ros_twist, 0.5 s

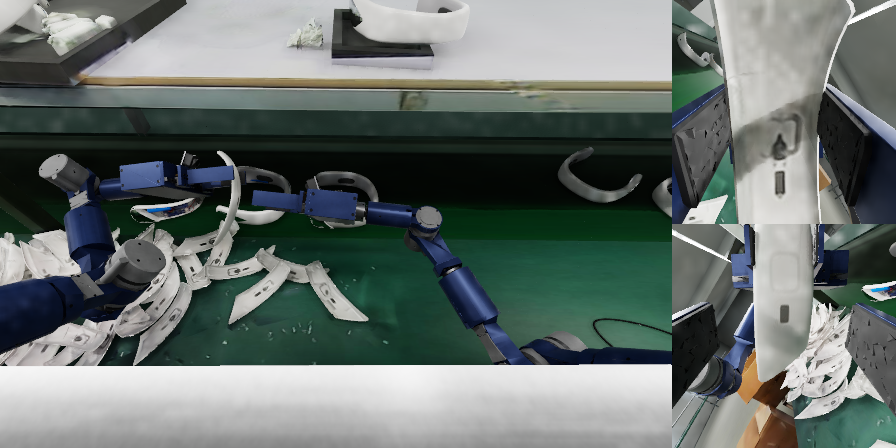R 497 132 268, 13 99 2, 58 -6 -81, 71. L 541 198 293, -1 -99 15, -60 13 79, 43. Base. Head 0 52. Camera 116 1 676, 62 0 -78, 0 -100 0

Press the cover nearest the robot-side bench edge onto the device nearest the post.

right_twist: {linear: {x: 0.001, y: 0.023, z: -0.001}, angular: {x: 0.02, y: -0.01, z: 0.01}}
right_gripper: {position: 0.069}
left_twist: {linear: {x: 0.016, y: 0.011, z: 0.016}, angular: {x: -0.11, y: 0.04, z: 0.04}}
left_gripper: {position: 0.000}
cmd_vel: {linear: {x: 0.000, y: 0.000}, angular: {z: 0.000}}
head: {pan: 0.00, tilt: 0.00}
